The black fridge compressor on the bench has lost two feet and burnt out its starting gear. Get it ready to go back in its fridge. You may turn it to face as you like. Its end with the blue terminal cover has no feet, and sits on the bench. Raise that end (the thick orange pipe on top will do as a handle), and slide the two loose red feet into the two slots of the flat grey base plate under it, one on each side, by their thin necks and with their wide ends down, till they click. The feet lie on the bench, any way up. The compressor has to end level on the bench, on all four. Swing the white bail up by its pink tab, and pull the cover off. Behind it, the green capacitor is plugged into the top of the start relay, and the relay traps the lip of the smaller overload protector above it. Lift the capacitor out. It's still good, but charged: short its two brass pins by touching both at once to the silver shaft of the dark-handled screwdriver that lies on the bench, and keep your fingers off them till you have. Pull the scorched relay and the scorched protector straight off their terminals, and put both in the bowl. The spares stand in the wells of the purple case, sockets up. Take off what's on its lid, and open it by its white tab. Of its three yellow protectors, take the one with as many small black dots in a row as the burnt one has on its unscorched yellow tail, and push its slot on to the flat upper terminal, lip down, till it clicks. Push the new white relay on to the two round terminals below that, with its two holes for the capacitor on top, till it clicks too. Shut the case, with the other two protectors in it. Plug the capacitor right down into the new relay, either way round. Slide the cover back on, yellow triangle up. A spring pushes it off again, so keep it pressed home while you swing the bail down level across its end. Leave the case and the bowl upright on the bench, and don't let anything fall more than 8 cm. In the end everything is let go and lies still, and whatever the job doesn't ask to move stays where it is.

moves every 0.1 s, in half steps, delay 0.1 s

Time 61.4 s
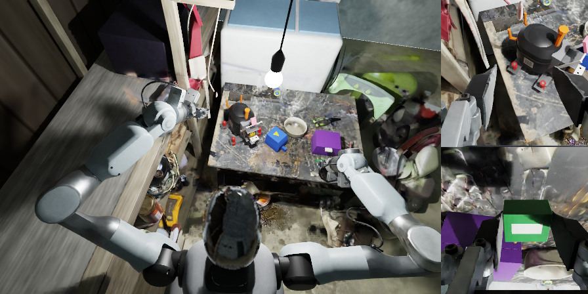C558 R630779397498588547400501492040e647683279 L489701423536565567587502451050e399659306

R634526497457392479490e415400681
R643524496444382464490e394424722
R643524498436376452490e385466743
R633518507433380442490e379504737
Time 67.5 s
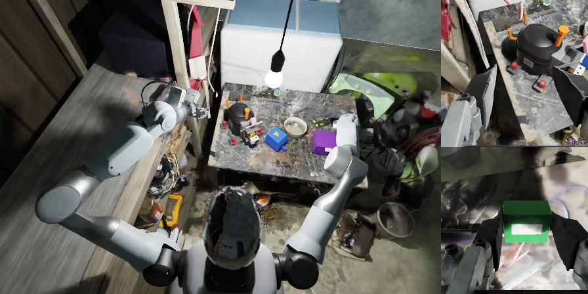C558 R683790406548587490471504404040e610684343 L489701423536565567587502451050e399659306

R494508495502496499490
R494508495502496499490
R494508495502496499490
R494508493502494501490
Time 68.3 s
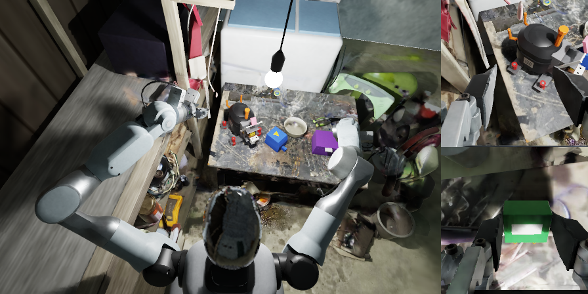C558 R683790406550587495475508403040e611679340 L489701423536565567587502451050e399659306

R495508497
R495508497
R495508497
R495508497
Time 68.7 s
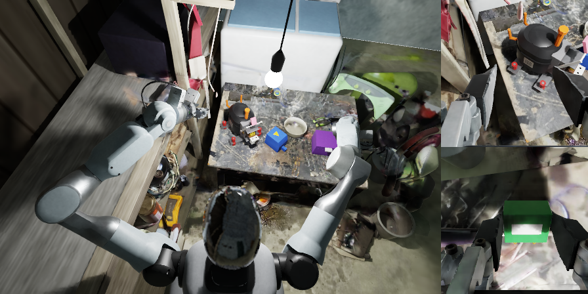C558 R683790406550587492474507404040e610681342 L489701423536565567587502451050e399659306

R495508497
R495508497
R495508497
R495508497
R495508497
R495508497
R495508497
R495508497
R495508497
R495508497
R488472489500510508490
R481436478500518515490
R462438476517540530490
R438466474534560544490
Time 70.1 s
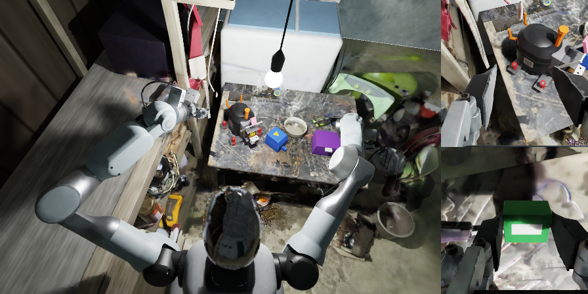C558 R679785402540591488463504407040e613678338 L489701423536565567587502451050e399659306

R431490462537566550490
R424494462539566547490
R416492468540568538490e569458365
R410494468541570534490e566468348
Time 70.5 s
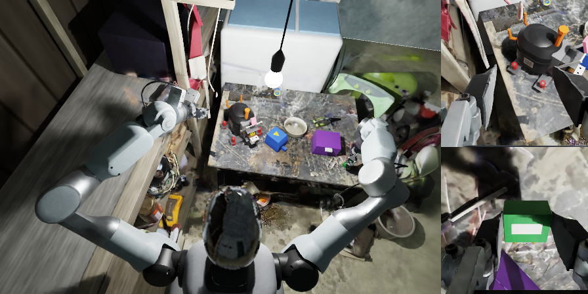C558 R665782396505600505421507439040e627671317 L489701423536565567587502451050e399659306

R403498466541572526490
R401502466539576518490
R383502476535580513490e522496389
R374500480531590508490e484460446
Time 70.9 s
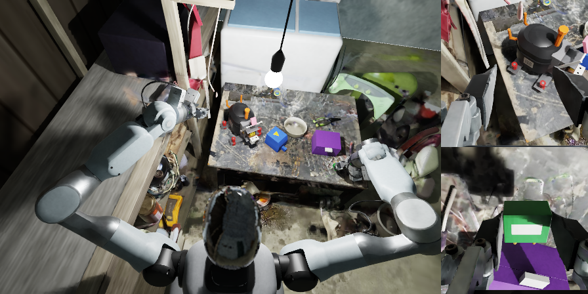C558 R649782393500594533401504487040e639670290 L489701423536565567587502451050e399659306

R374506476521604502490e466448506
R370514467513616501490e456454563
R364520470499624502490e437462627
R359528474487624506490e416476670
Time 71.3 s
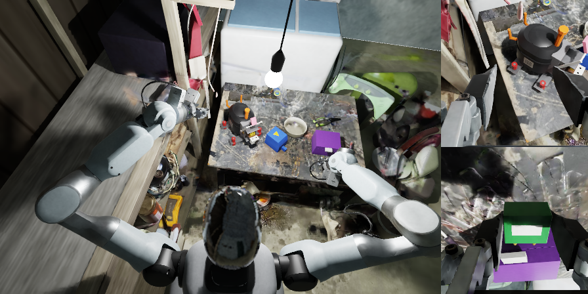C558 R631780397519588545409498542040e635665292 L489701423536565567587502451050e399659306

R355530496479618514490e406498687
R354526521479610523490e407522677
R379520550486590525490e425540638
R413514565494566523490
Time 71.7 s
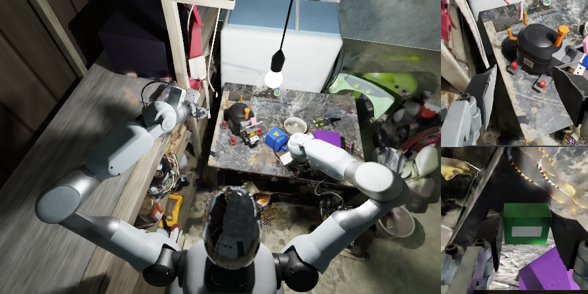C558 R605786397531594512466500594040e620664320 L489701423536565567587502451050e399659306

R466526541497536511490
R490536524501510502490
R502534506
R499524502
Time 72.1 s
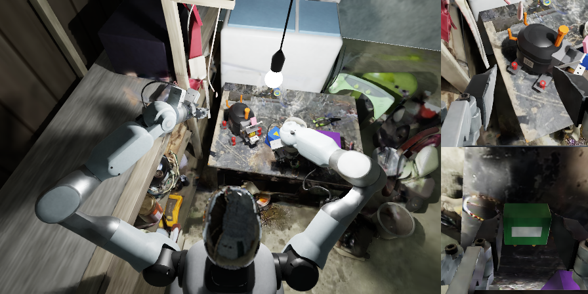C558 R598792403525597502489500599040e615671332 L489701423536565567587502451050e399659306

R500508506502500499517
R499500504500500500517
R499496504500498500514
R499496502500498500505
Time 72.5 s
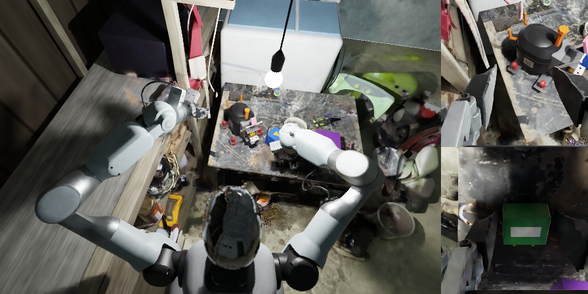C558 R598795403525597502489500599053e615673333 L489701423536565567587502451050e399659306

R499496502
R501496502
hold
hold
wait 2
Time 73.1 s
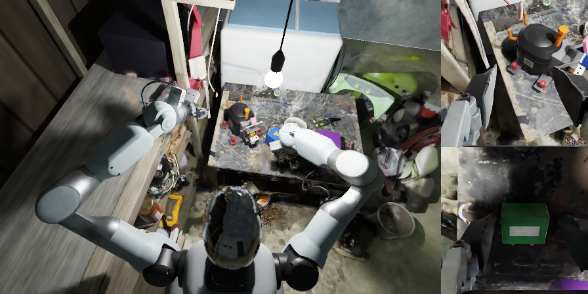C558 R598794404525597503488500599055e615672333 L489701423536565567587502451050e399659306

hold
R498466501504504505500
R494432500505508509500
R521436508516524527500
R548458513524538541500
R567474510526546547500
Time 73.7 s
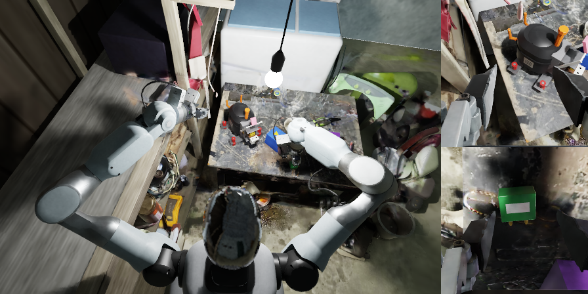C558 R600784405513599508500492600055e623671323 L489701423536565567587502451050e399659306

R560474512526544547500
R530474516526544547500
R504472522526544547500
R457470525526542547500e545556431
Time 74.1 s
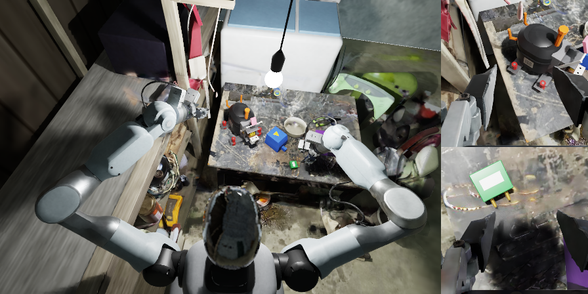C558 R609778408485595527537480591055e642683303 L489701423536565567587502451050e399659306

R429472527526542547500e533552442
R395476524522536541500
R378480525522534539500
R362484521518528534500
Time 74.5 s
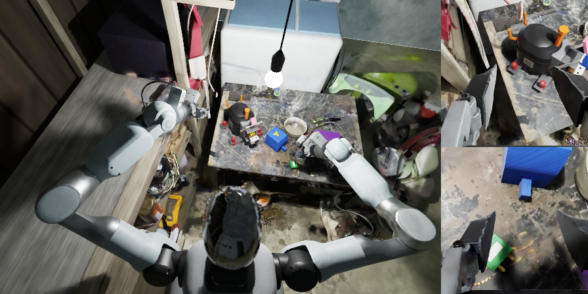C558 R594771416468579552569482570055e648693293 L489701423536565567587502451050e399659306

R359488518516526533500
R358488520517524530500
R359490518515524531500e474484570
R381494512512520526500e469484573
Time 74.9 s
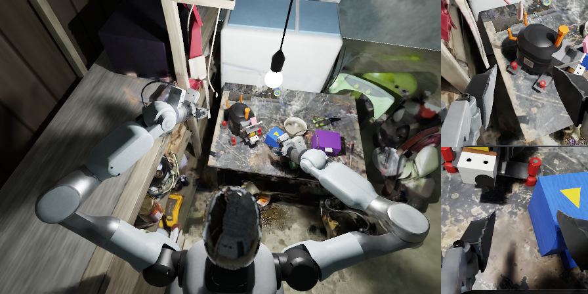C558 R567766423464562570586493550055e647695300 L489701423536565567587502451050e399659306

R403498509509516518500
R449504502503508510500
R479506493
R502504499
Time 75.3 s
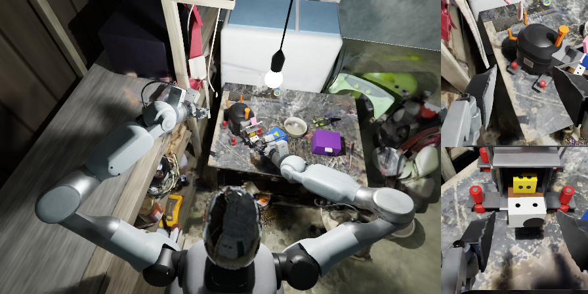C558 R551765425464553577591500542055e642693311 L489701423536565567587502451050e399659306

R502504499
R502504499
R502504499
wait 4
R496524514502496501500
R492550529504494501500
